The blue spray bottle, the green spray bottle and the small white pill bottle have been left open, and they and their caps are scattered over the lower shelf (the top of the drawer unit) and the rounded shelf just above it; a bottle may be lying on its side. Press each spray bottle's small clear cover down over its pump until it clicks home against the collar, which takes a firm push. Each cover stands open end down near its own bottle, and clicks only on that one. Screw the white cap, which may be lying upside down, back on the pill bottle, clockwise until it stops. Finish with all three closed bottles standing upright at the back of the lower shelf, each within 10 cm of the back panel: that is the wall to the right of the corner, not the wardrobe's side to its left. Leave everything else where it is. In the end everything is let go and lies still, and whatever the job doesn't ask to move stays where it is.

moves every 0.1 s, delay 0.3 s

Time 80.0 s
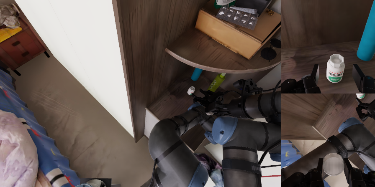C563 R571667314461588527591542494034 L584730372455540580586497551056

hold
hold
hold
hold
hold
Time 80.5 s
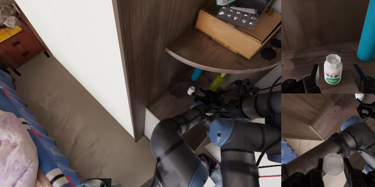C563 R571668314464589528592538497034 L584731373452538579586501552056

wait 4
L496509505
L491517511
L489524514
L490524513
L493521511
L494517510
L496513507500500500495
L497510504500500500495
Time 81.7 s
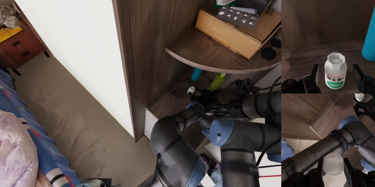C563 R571668314464589528592538497034 L581738378452538579585501552056

L499506502500500500460
L500503500500500500460
L501502500500500500460
L501502500500500500462
L501502500500500500462
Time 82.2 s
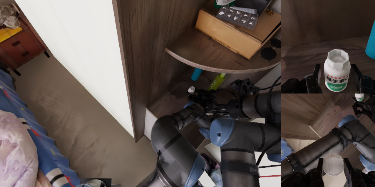C563 R571668314464589528592538497034 L579742381452537579585501552044

L500502499500500500463
L500502499
L500502499
L501502500
L501502500
L501502500
L501502499
L501502499
L500489497499501499490
L498476495498503499490
L493466476495515497490
L488466458492526495490
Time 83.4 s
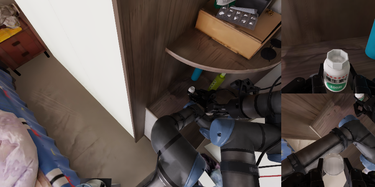C563 R571668314464589528592538497034 L579742381452538579585500552038

L484470442492535494490
L485473439494536495490
L486480436497538497490
L487483433499538498490
R501513499500494495490 L490487434503536499490
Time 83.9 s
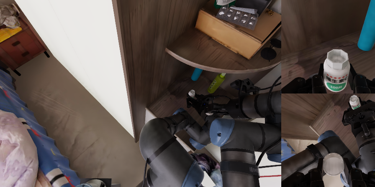C563 R571668314464589528592538497034 L574729365483548586598498521037

R502525498500488490490 L493489436506534499490
R503545496498479482490 L497493446508528500490
R504555496497475478490 L499494454508524500490
R502560497494472477490 L500496468507516499490
R501556500493473479490 L500499476505512499490
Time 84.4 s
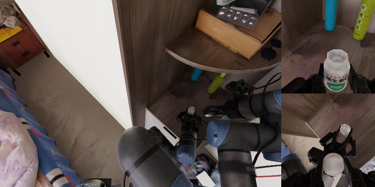C563 R572673314469592524595530507034 L569723335534545583593497464037

R499547501491477484490 L500500489503505500490
R499540501492481487490 L500500495
R499529500493487492490 L500501500
R500522500495490494490
R500511500497495497490
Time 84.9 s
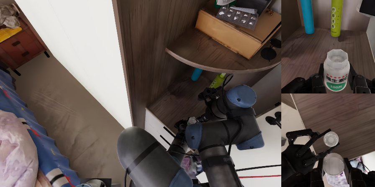C563 R572698313494600506590503544034 L569721322551538577583500445037

R500505500499498498490
hold
hold
hold
hold
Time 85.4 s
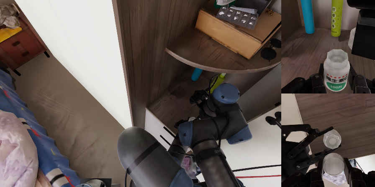C563 R572704314501600500584499554034 L569721322551538577583500445037

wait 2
R497502505
R493504511499500501490
R491505515
R491504515
R493506511
R495508509
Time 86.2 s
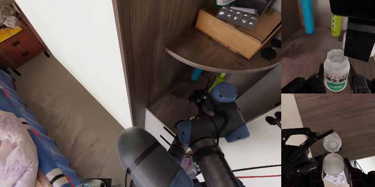C563 R571706316500600500585500553034 L569721322551538577583500445037

R497509505
R499510502
R500508500
R500507500
R500505499
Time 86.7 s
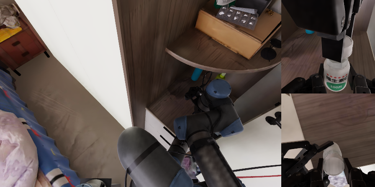C563 R568709320500600500585500553034 L569721322551538577583500445037

R500505499
R500503500
hold
hold
hold
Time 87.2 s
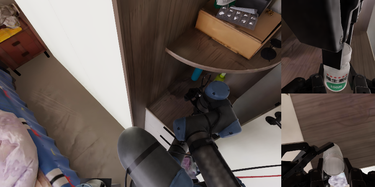C563 R568712320500600500585500553034 L569722322551538577583500445037

hold
R500500500500508500490
R500500500500516500490
R500500500500525500490
R500501500500528500490
R500502500500531500490
R501502500500531500490
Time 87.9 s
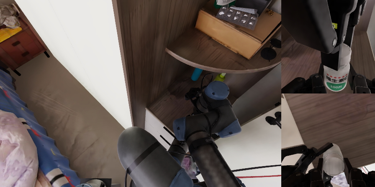C563 R568712320500600499589500546034 L569722322551538577583500445037

R501501500500531500490
R501501500500531500490
R500502500500531500490
R500503500500531500490
R500502500500531500490
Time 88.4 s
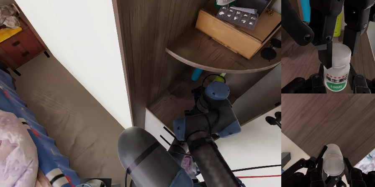C563 R568712320500600499600500500034 L569721322551538577583500445037

R501501499500531500490
R501500499500531500490
R501500499500531499490
R501500500500531499490
R501501500500530499490
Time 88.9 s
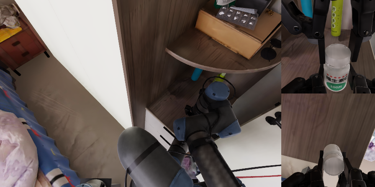C563 R568713320499600500585501447034 L569722322551538577583500445037

R501501500500530500490
R501501499500531500490
R501502499500531500490
R500502499500531500490
R500500500500500500490
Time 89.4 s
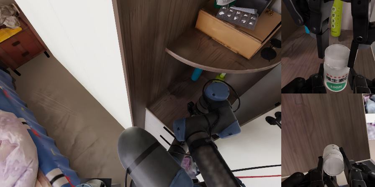C563 R568713320500600500550500413034 L569722322551538577583500445037

R500500500500500500490
hold
R500500500500508500490
hold
hold
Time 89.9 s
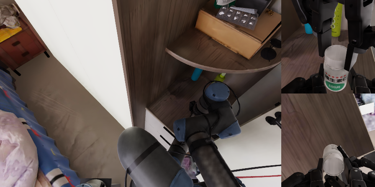C563 R568713320500600500530501405034 L569721322551538577583500445037

R500501500499495500490
R500502500499490499490
R500502500499491499490
R500501500500496500490
hold
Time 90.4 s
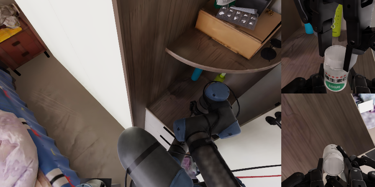C563 R568713320500600500530500405034 L569721322551538577583500445037

hold
hold
hold
R501501500500506500490
R501501500500512500490
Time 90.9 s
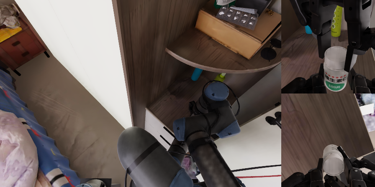C563 R568714320500600500536500407034 L569721322551538577583500445037

R501501500500524499490
R500500500500532499490
R500500500500541499490
R500499500500544500490
R501499500500545500490
R501499500500544500490
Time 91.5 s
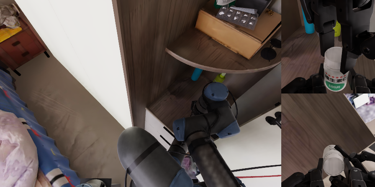C563 R568714320500600500510500401034 L569722322551538577583500445037

R500499500500539500490
R500499500500536500490
R500498500500530500490
R500498500500527500490
R500498500500523500490
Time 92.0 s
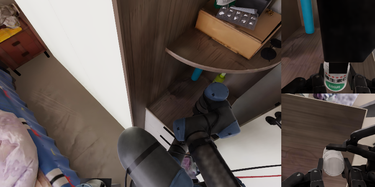C563 R568714320500600499444499417034 L569721322551538577583500445037

R500499500500521500490
R500499500500512500490
R500500500500500500490
R500500500500500500490
hold
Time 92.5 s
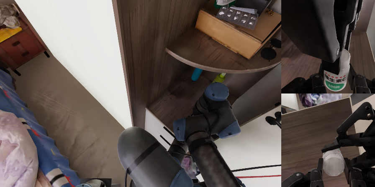C563 R568714320500600499414499449034 L569721322551538577583500445037

R500500500500504500490
hold
hold
R500500500500504500490
R500500501500508500490
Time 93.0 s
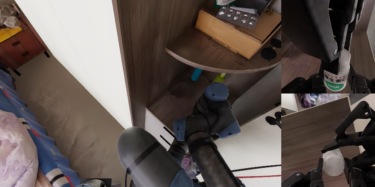C563 R568714320500600499413499451034 L569721322551538577583500445037

R500500501500511500490
R500500501500511500490
R500499500500507500490
hold
hold
hold
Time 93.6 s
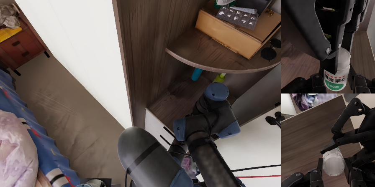C563 R568714320500600499408499462035 L569722322551538577583500445037

L500499500500500500521
L499499500500500500521
L497499496500500500521
L495500492500500500516
R512505506504502499490 L491499484
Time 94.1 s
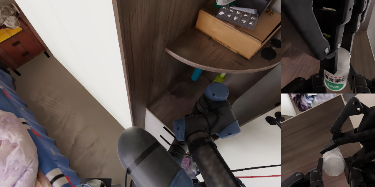C563 R568714320500600499407499464035 L569722322551538577583500445037

R523511512507504499490 L488499480
R542521519511507499490 L481499472
R551526524513509500490 L477499467499501499500
R560529528512510500490 L473494472497501498500
R560529531510510501490 L472490481495502498500
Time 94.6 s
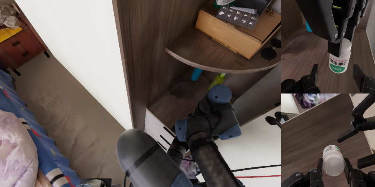C563 R572716322500600504406502466035 L566721318551538577583501445058

R560524534505509501490 L477487492494500500500
R560518536502509501490 L484487496493498502500
R556510536497508501490 L494491499496498501500
R553507534495507502490 L497496500
R547502532492505502490
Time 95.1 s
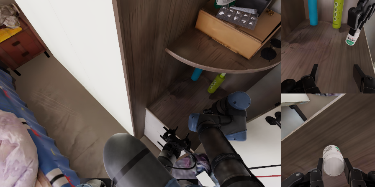C563 R598728335502598520402506481035 L554719307552541574583496444058

R544501530491505502490
R537500527491504501490
R534501524492504501490
R528502520493503501490
R526503518494503501490
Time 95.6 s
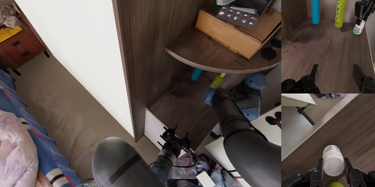C563 R624730352501599510400502493035 L552716308551544574584495446058

R517507512496502500490
R512511508
R505511503
R503509502
R500504500
